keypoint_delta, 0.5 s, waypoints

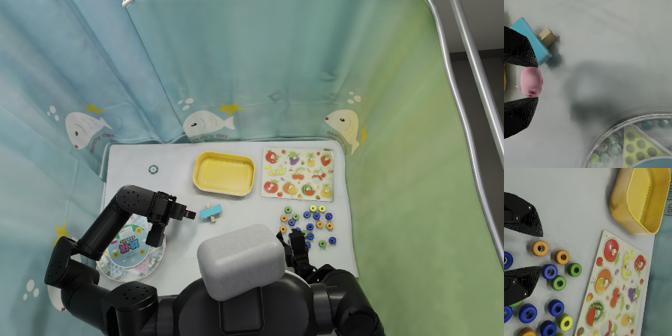R 112 1267 200, -15 72 68, 98 0 22, 40. L -275 1244 270, 14 98 12, -94 9 33, 39. Camera 1325, -2 94 34, 100 2 0

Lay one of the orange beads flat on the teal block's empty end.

R500500500505500500496500498 L510499468527491530490502507
